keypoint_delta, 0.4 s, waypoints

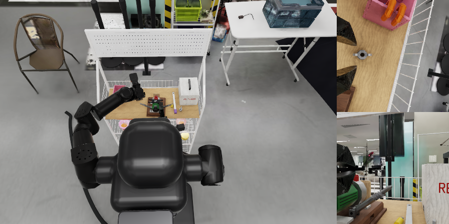R -29 1135 712, -13 1 99, 1 100 -1, 5. L -194 1195 807, -13 88 45, 96 0 29, 36. Camera 1268, 2 87 50, 100 -2 0

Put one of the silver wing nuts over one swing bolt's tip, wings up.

R500500500500504500500494500 L490541519506501501497501500
